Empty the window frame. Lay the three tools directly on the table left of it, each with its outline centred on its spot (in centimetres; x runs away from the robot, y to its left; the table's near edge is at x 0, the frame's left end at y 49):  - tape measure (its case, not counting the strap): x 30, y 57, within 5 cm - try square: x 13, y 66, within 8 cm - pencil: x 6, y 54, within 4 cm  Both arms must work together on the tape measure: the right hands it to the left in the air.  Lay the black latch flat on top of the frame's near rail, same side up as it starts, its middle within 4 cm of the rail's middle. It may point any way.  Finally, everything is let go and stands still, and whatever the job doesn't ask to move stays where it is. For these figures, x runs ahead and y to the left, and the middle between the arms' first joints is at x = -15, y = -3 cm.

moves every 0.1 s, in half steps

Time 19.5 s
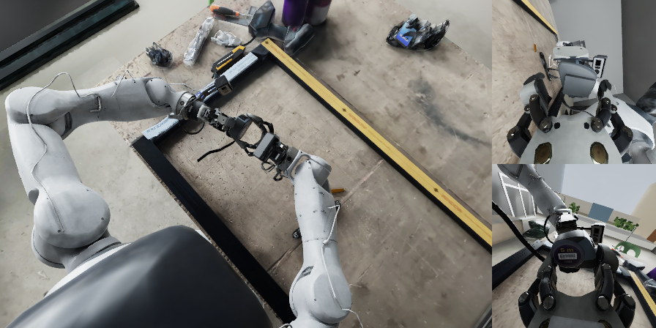C572 R493683337418481554557471577069e540671228 L497685333591496459485404476092e382648322

L508498494
L503498497500500500460
L503498500500500500460e496508496
L501498501501500499460e496510496
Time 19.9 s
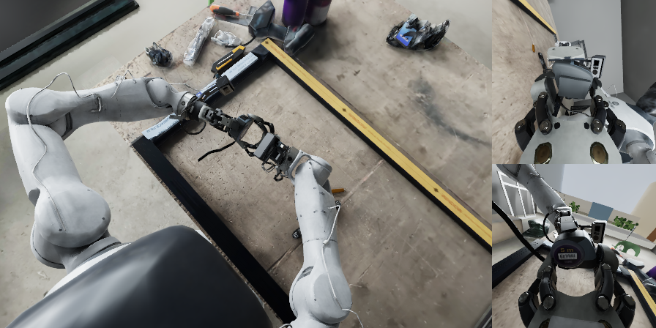C572 R494684337418482554557471577069e540671228 L498684332591495458484404476062e382648322

R496494499 L500504500500498500460
R496494499 L500504500499498501460
R496494499 L500504500499500501460
R497494500 L500504503
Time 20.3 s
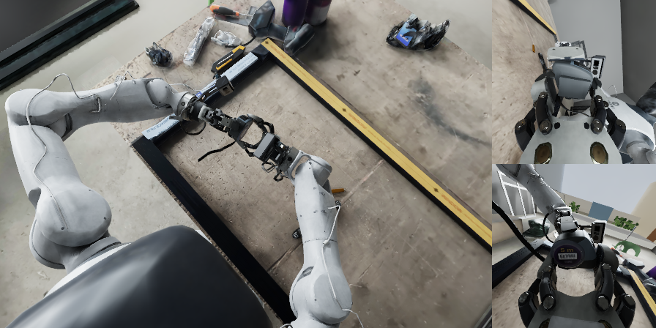C572 R494684337418482554557471577069e540671228 L498684332591495458484404476062e382649322

R497494500 L501504501
R496494499 L501504501
R496494499 L501504501
R496494499 L501504501
R496494499 L499504501
R496494499 L499504501
R496494499 L501504501
R497494500 L501504501
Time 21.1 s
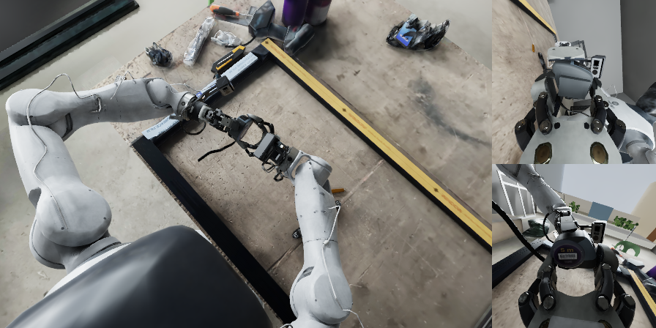C572 R494684337418482554557471577069e540671227 L498684332591495458484404476062e382649322

R497494500501500501522 L500504503
R497494500501500501522 L500504503
R497496500501500501519 L501504501
R504508501499502499505
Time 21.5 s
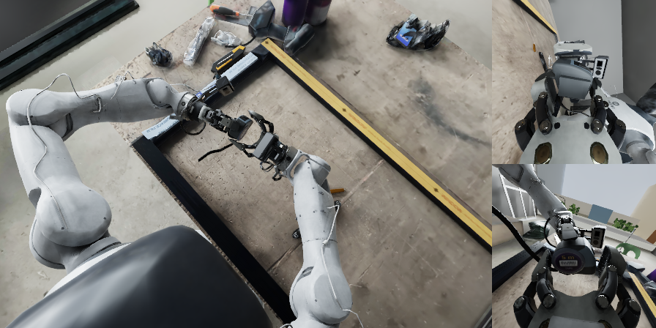C572 R493682337418480553557471577089e540671228 L498685332591496458485404476062e382649322

R504510501
R507510501
R507512501
R521512492 L486498512
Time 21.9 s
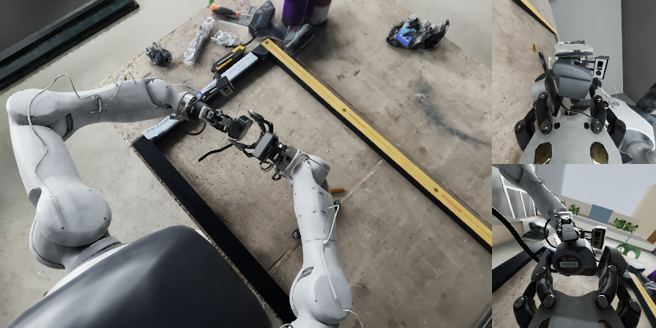C572 R493682336418480553557471577090e541671227 L497684332591495458484404476062e382649322

R536512482 L473498521
R554512468 L462500533501498501490
R562510459 L459500533503498503490
R563512458 L459498533
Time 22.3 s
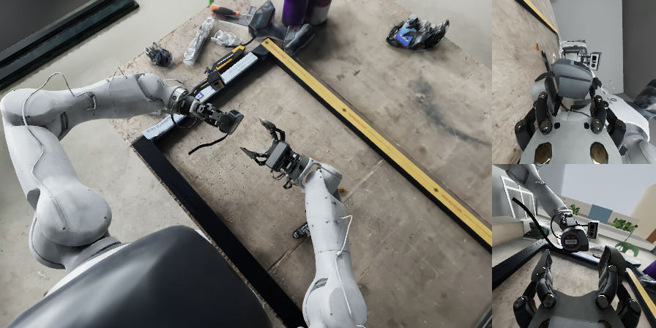C572 R502682330418480553557472577090e548672220 L490685337591497458485404476062e380647321

R562514456493506493500 L464500533510500507490
R559516454486508492500 L467506535516502515490
R560512452487508493500 L469502537518502516490
R555514453486510492500 L468504544523502519490
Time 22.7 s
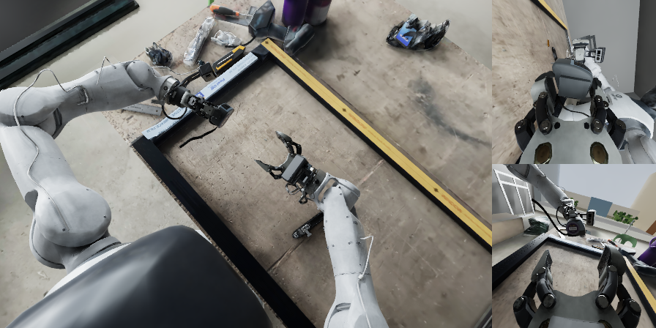C572 R513684321420487558560476576090e559670208 L483687343589511457495406466062e378644320

R556516451481512491500e551472427 L464508548529504524490
R557514450481512491500e548466427 L463508555531504526490
R556520448480512489500 L463508558529504524490
R554520447480512489500 L463510558528504526490
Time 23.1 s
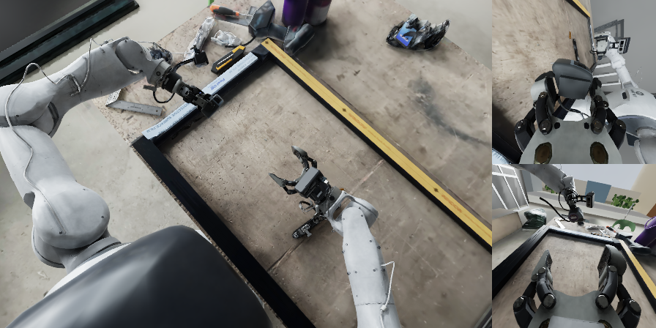C572 R523686311425499566565483574090e568665193 L475692353583538458512416447062e378642321

R554520447480512489500 L464512559528504526490
R554520447480514489500 L464512559529504524490
R553520446480514489500 L464512559529504524490
R553520446480512489500 L463512561528504526490
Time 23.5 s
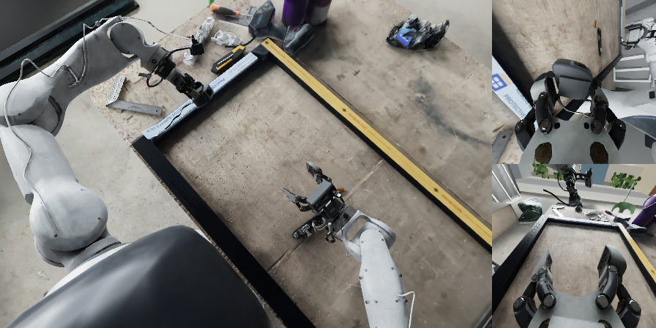C572 R532688301431512571570489570090e572660179 L466697365571561465525432431062e380642322

R554520447480514489500 L463512561526504524490
R553520446480514489500 L463512561525504523490
R554520444480512492500 L464514559525504523490
R556520445480512492500 L464514559526504522490
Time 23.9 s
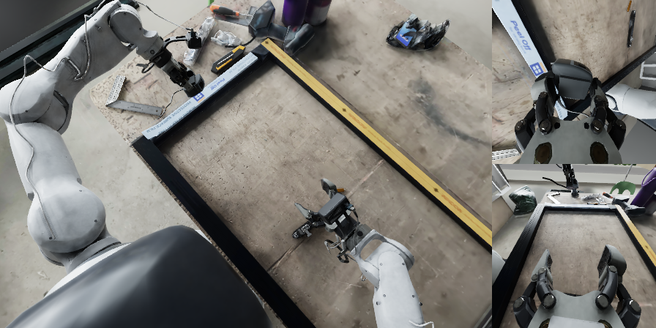C572 R542690290438525574575494566090e573654167 L457701377556579476533452419062e384643324

R556520445480514489500 L463514558524506522490
R553518446480514489500 L463518558522504520490e523510510
R554518444480514489500 L466520558522504520490
R554520444478514491500 L464526554521504519490
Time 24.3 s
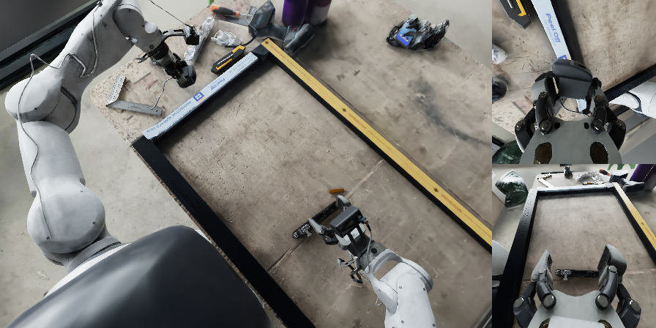C572 R551693280446539574580498559090e572650157 L449706389542590488536472411062e388644326

R554518444480514492500 L465530552521506519490
R554518444481514491500 L468538549519504518490
R556518443480514489500 L469544545518504519490
R556518443478514491500 L472552539518506519490
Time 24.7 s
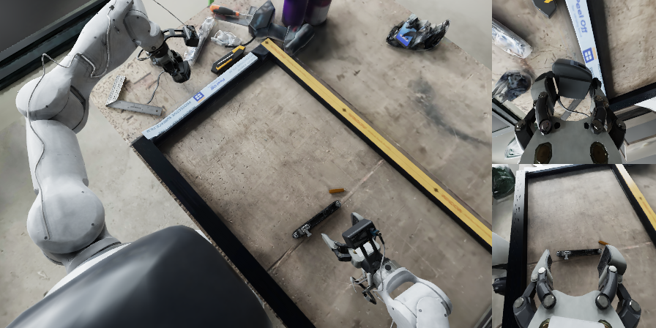C572 R560696269455552572585501552090e570647148 L442715399528596501535491407062e392646328

R556518443480514492500e486502462 L474556534516506518490
R554518444480512492500e486504465 L480564525510504512490
R553516443480514492500 L482568519506502508490
R554516444481514491500 L486572509
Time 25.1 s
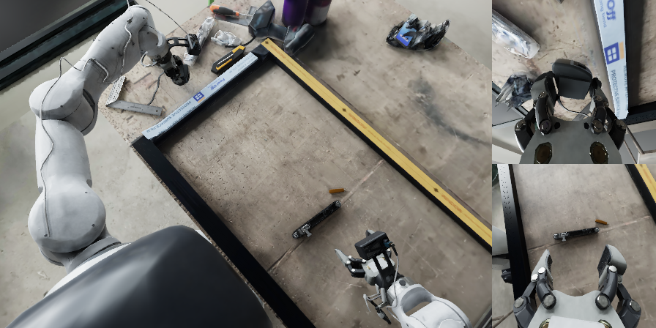C572 R569698260462563568589503546090e567647143 L439725404521597507532500405062e395649328

R556514443481514491500 L492574503
R556516443480514492500 L494564500
R556518443480514492500 L496552499
R557518441478514491500 L496526499
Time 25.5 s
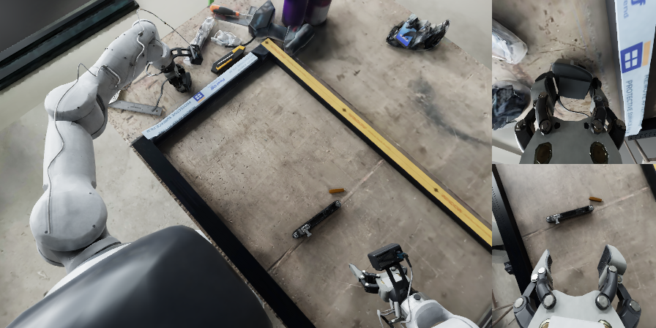C572 R579701248473574561593504537090e565645138 L438739404520598507532500405062e400654329

R556518440478516491500 L496508499
R556516443480516492500
R556516440480514492500
R556516440480514492500
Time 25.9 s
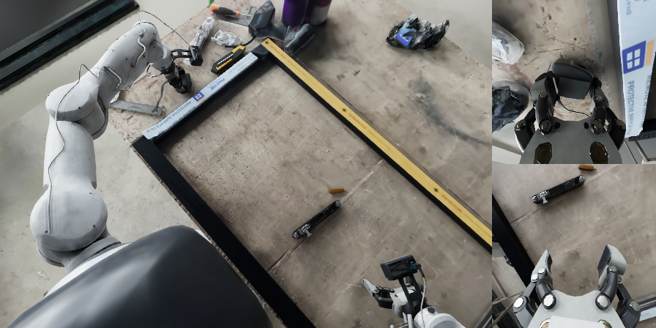C572 R589703237482583552596503528090e563645135 L438739404520598507532500405062e400654329

R556516440480514492500
R554516438480514492500
R551516441481514494500
R535512459487510496500
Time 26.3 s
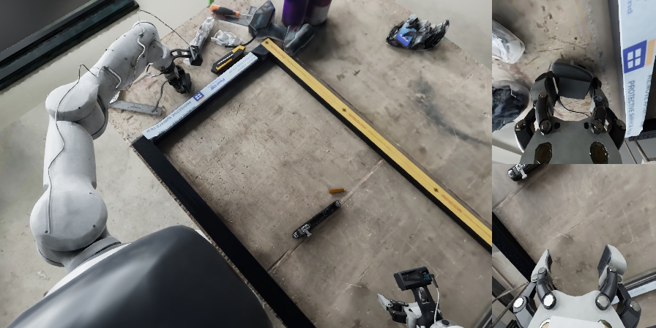C572 R598705227490590543598501521090e562644134 L438739404520598507533500405062e400654329

R530510465490508496500
R530510465491508498500
R531512463491506498500
R526512469491504498500
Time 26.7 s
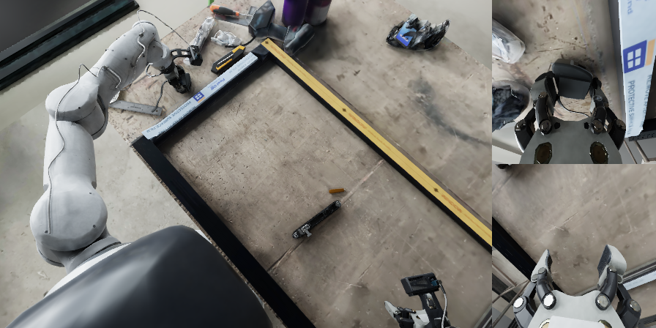C572 R602706223492592540598500518090e562644133 L438739404520598507533500405062e400654329

R519510477494504497500
R516508480
R515508478
R515508478
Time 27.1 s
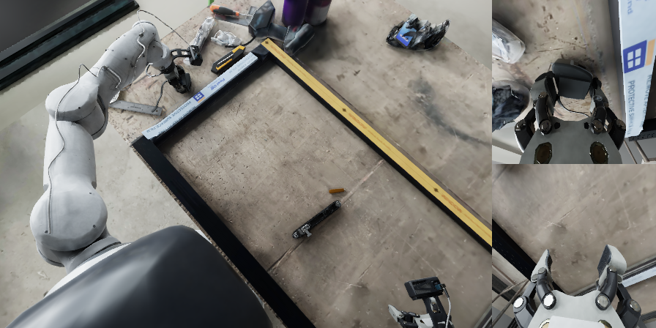C572 R604707220493592539598500517090e562644133 L438739404520598507533500405062e400654329

R515508478 Le500490503
R515508478 Le500490503
R515510478
R511510483
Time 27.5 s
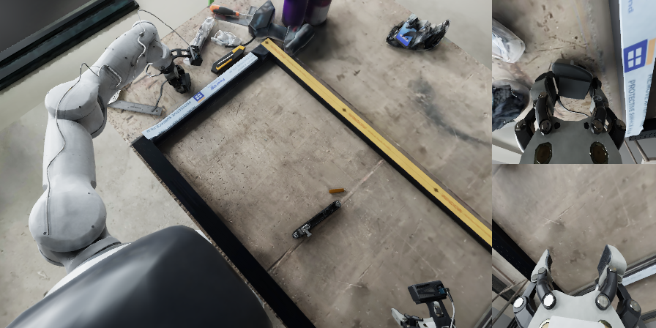C572 R606707218494592539598500517090e561644132 L437739404520598507533500405062e400653329

R508508486
R505508488
R505508488
R505508488
R505508488
R505508488
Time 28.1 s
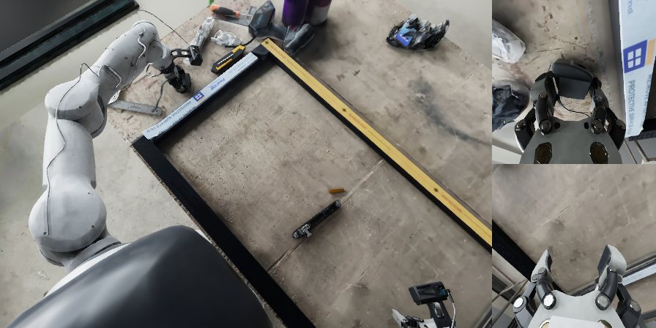C572 R607707218494592539599500517090e561644132 L438739404520598507533500405062e400653329

R502506491
R503504494
hold
hold
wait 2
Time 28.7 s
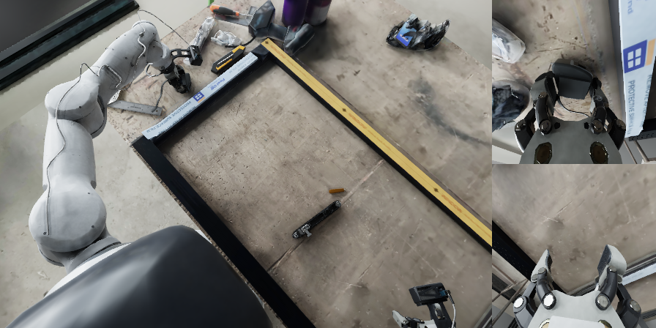C572 R607708217494592538599500516090e561645132 L438739404520598507533500405062e400653329

L500500500500500500514
L500500500500500500514
L500500500500500500512
hold
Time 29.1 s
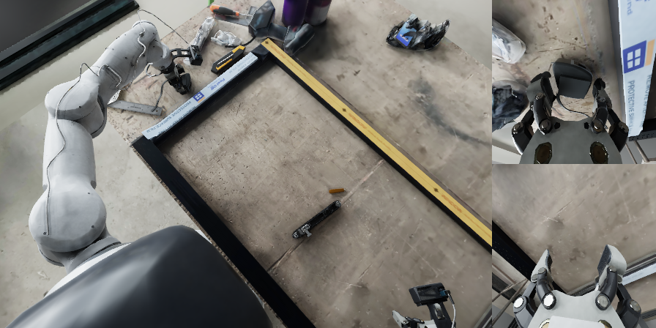C572 R607708217494592538599500516090e561645132 L438739404520598507533500405074e400653329

hold
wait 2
L500474500
L500446500
L515414489
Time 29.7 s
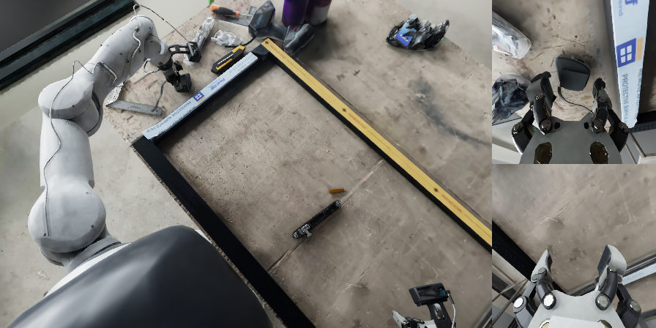C572 R607708217494592538599500516090e561645132 L437732404519598507533500406074e397650329

L530398476499502501500
L542418463497504503500
L551446457497504503500
L534474469497504503500
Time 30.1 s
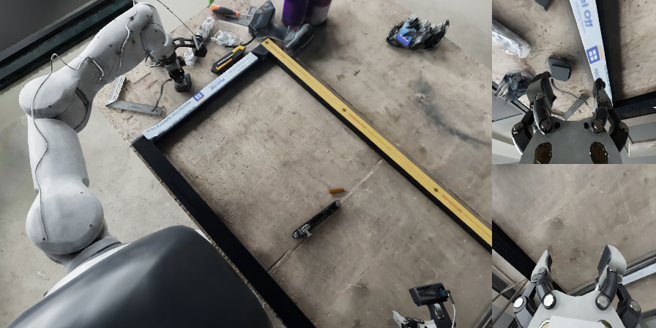C572 R607708217494592538599500516090e561645132 L444719397517598504533499405074e393645328

L537482466497504503500
L544486456496504504500
L554486447496506504500
L553490448497504506500
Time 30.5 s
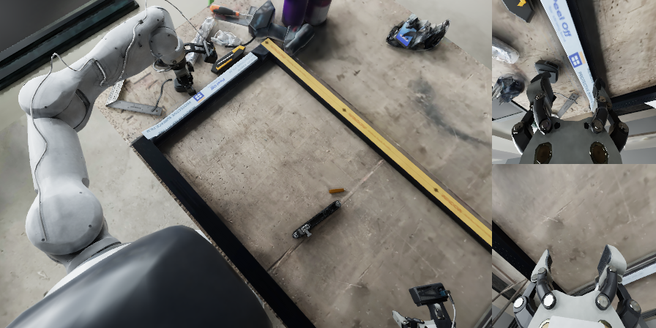C572 R607708217494592538599500516090e561645132 L452716388513599502532497405074e393645328

L556494445496504504500
L554496444495504506500
L552498444496504507500
L554500444497504506500
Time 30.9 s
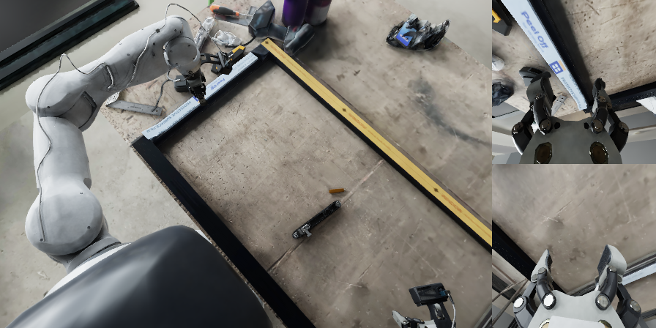C572 R607708217494592538599500516090e561645132 L463715377509600499531496405074e397645329

L552502444496504504500e520488508
L552502444496502504482e524486509
L550500448499502504482
L552500444499502504488
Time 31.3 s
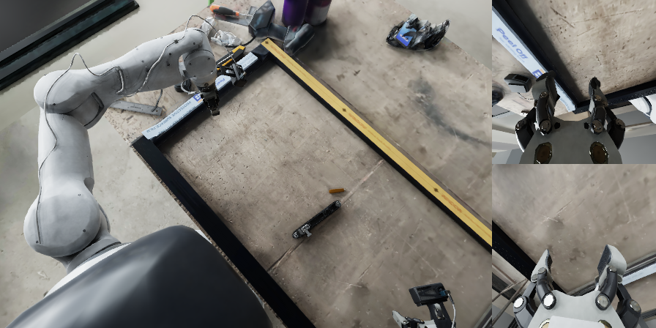C572 R607708217494592538599500516090e561645132 L473716367506600497531495405057e402644331

L549500444497502506500
L552500444
L552500447499502504500
L550502446e540482507
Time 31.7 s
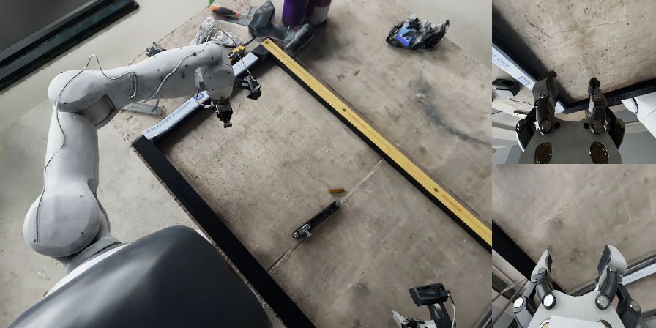C572 R607708217494592538599500516090e561645132 L483716355504600495532494405056e408645332

L550502446499500504500e543476507
L547500449
L550498448500500503500
L550500446499500504500
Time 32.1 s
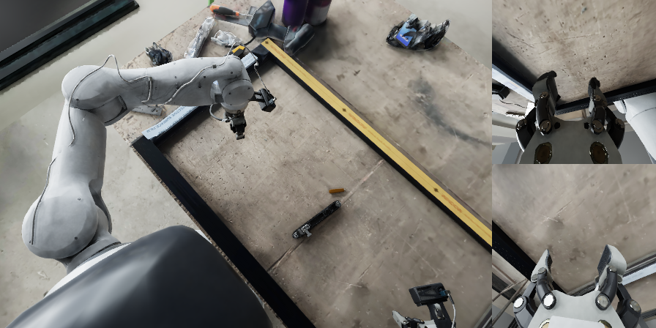C572 R607708217494592538599500516090e561645132 L493716345501600494533494406056e417642333

L550500443499500504500
L552502444500498503500e552478499
L550502446e552472497
L548500451503498503500
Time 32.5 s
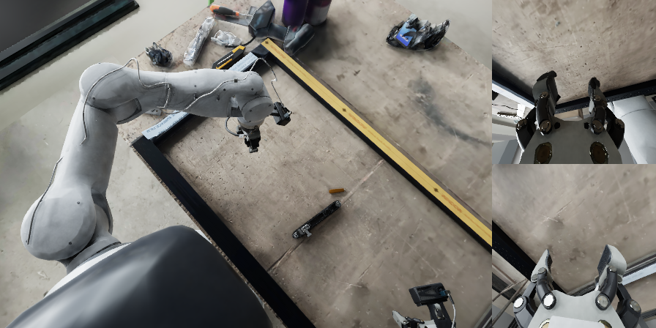C572 R607708217494592538599500516090e561645132 L503717334499600494535495407056e427640333

L547500449
L550500446500498503500
L552500447500496503500e559482486
L550500446501496501500e559476484
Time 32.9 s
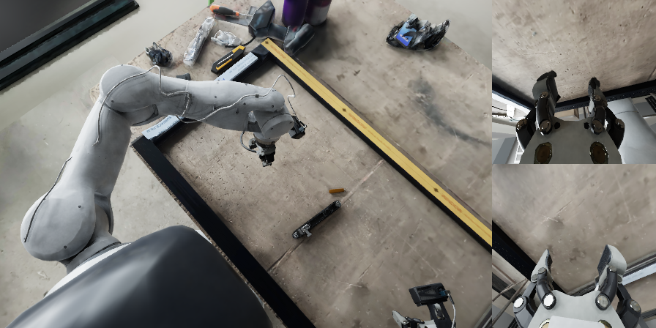C572 R607708217494592538599500516090e561645132 L513717323498600494539495408056e438639330

L549500453504496501500
L549500450501496501500
L550500448500496500500
L552500447501494499500
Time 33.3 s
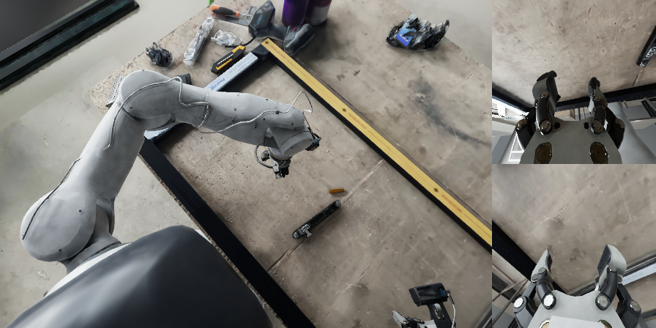C572 R607708217494592538599500516090e561645132 L523717313498600495542497409056e449637326

L552500444501494499500e558484469
L552500444500494500500e559480465
L551500454504494501500
L550502451506494500500
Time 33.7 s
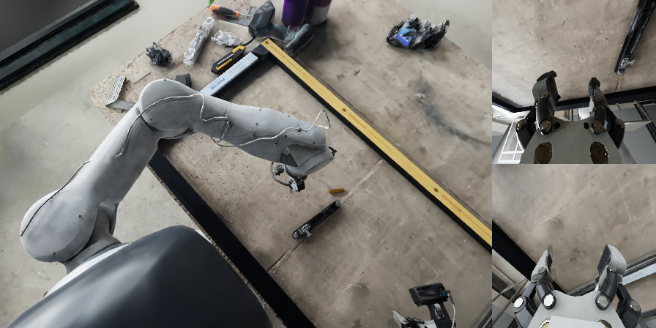C572 R607708217494592538599500516090e561645132 L533717302498600497547498412056e460636320

L550504446504494498500
L552506444501494499500
L552508444501492499500
L550510446501492499500e550498448
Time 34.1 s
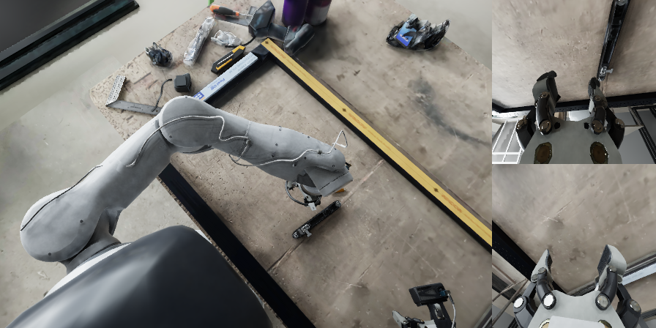C572 R607708217494592538599500516090e561645132 L543718291499600498552499414056e470637312

L550516446501492499500e549498447
L545518460506492497500
L529512472
L520516475
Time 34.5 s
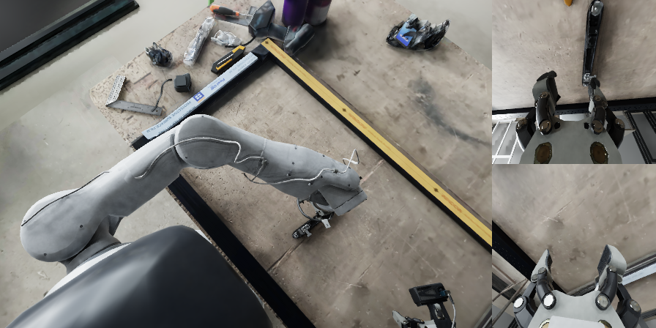C572 R607708217494592538599500516090e561645132 L551721284500600500555500417056e477638303

L522518476500498500500
L520522475
L516518482503498500500
L509512490e512498481
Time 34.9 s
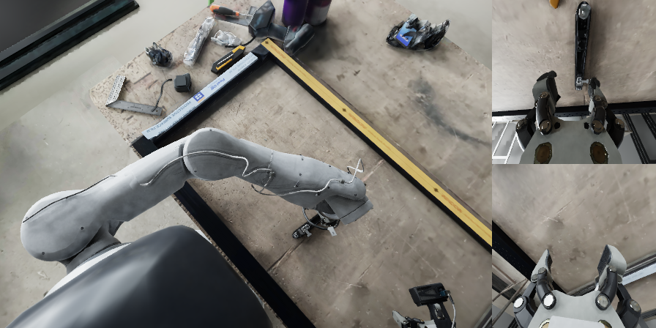C572 R607708217494592538599500516090e561645132 L554725279500600500557500418056e480641298

L507512493
L507512498
L507512495
L505512494
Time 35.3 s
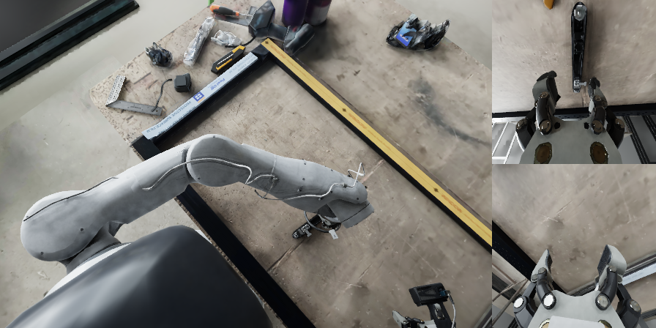C572 R607708217494592538599500516090e561645132 L555727278500600501557500418056e482641295

L504512496
L504512496
L504510496
L503506497
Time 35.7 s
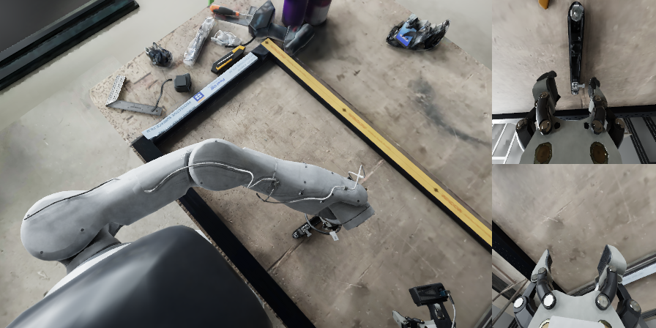C572 R607708217494592538599500516090e561645132 L556728278500600500557500418056e483643294

hold
hold
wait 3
L507510504
L513520507
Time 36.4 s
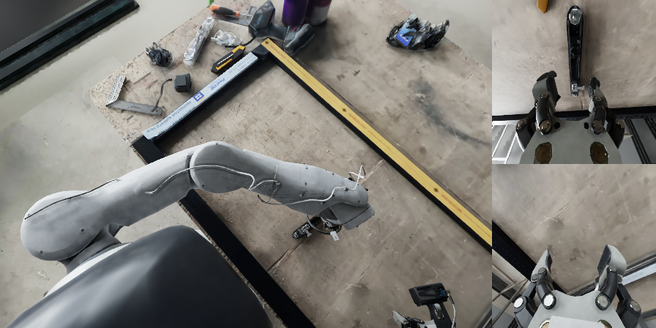C572 R607708217494592538599500516090e561645132 L557730278501600501556500417056e483644292

L510534507499502501500
L507544504
L503542503
L500534500500500500500
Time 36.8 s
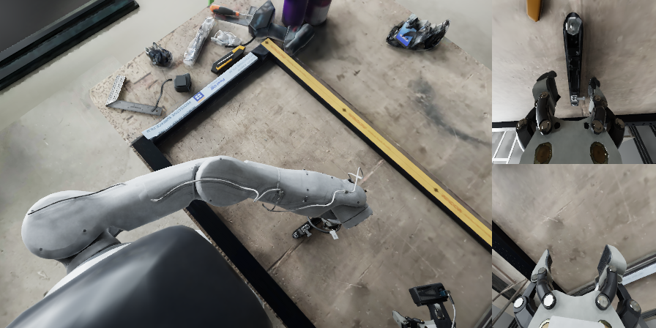C572 R607708217494592538599500516090e561645132 L559737279501600500555500417056e485649287

L500526500
L499522499
L500512500500500500460
L499504501500500500460
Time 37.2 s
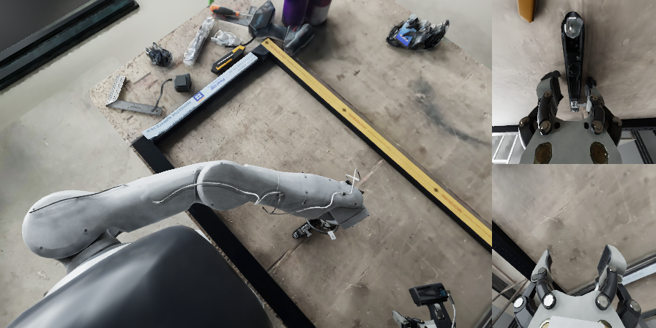C572 R607708217494592538599500516090e561645132 L559741279501600500555500417036e485652286

L500500500500500500460
L500500500500500500473
L500500500500500500473
L500500500500500500473
L500484500
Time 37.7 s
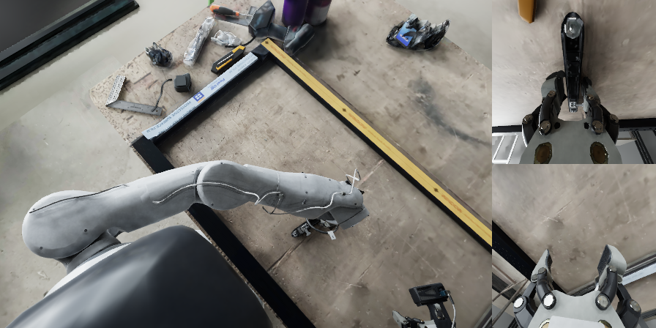C572 R607708217494592538599500516090e561645132 L559741279501600501555500417028e485651286

L500468500
L499442499500504500490
L497428494497508500490
L491422486499514499490
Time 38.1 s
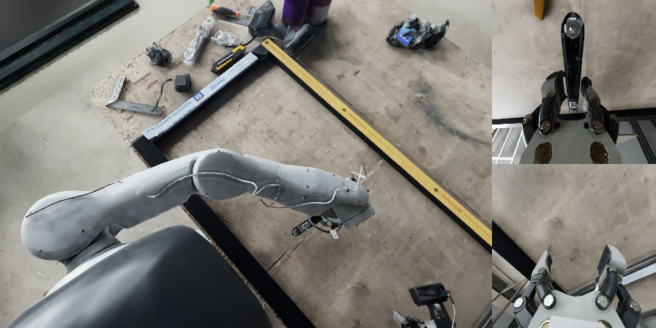C572 R607708217494592538599500516090e561645132 L558730279501600501552500414028e484644291

L482424481500518500490
L478444477499516501490
L482462481499510499490
L490480488
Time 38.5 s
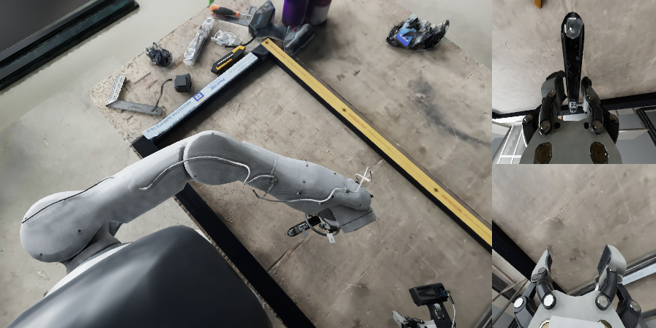C572 R607708217494592538599500516090e561645132 L554721276501600501544501410028e482637296

L498490493
L500496497
L500496497
L500496497
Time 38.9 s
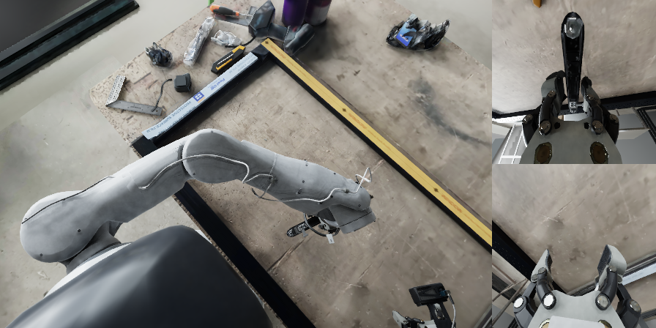C572 R607708217494592538599500516090e561645132 L554720275501600501543500410028e481636296

L500496497
L500496497
L503496497
L503496497
L501496496
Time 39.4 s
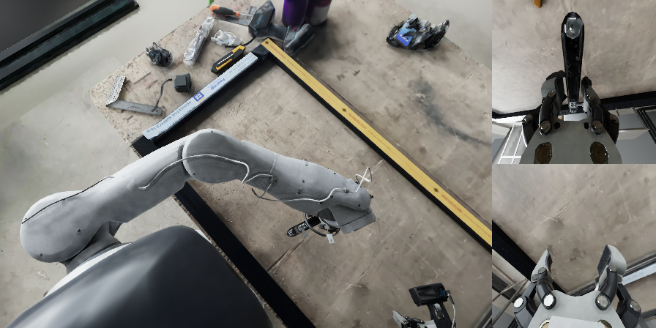C572 R607708217494592538599500516090e561645132 L554720275501600501543500410028e481636296

L500496497
L500496497
L500496497
L501496496
L501496496
L501496496
L500496497
L500496497
L500496497
L503496497
L503496497
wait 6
L488500489500504500490
